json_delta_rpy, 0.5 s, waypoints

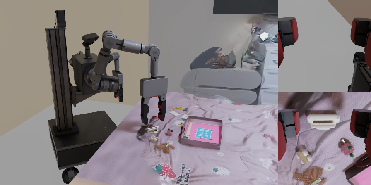R 334 -617 81, 0 0 -100, 100 6 0, 106. L 465 425 -160, 2 -1 -100, -3 -100 1, 106. Base. Head -52 38. Camera -404 -2050 859, 38 86 -34, 91 -41 0

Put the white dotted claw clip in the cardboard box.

{"right": {"position": {"x": -1.0, "y": -9.0, "z": -53.4}, "rotation": {"roll": 0.0, "pitch": 0.0, "yaw": 1.9}}, "left": {"position": {"x": -0.2, "y": 0.0, "z": 0.0}}}
